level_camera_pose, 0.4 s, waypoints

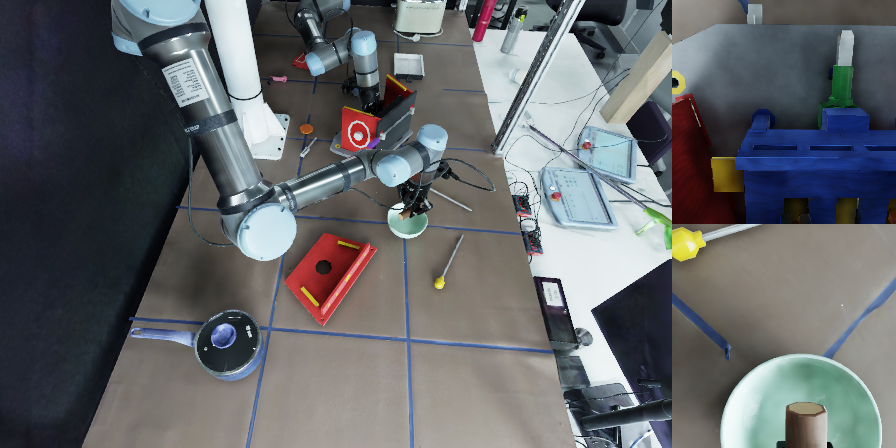R 246 924 693, -1 100 -1, 60 0 -80, 26. L 149 891 1057, 19 97 -17, 65 0 76, 8. Camera 1024, 1 82 57, 100 -1 0
R562731423499600499560500420026 L537723514519597483565500576008

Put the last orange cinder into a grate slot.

R562731423499600499560500420000 L537724515519597483565500576002
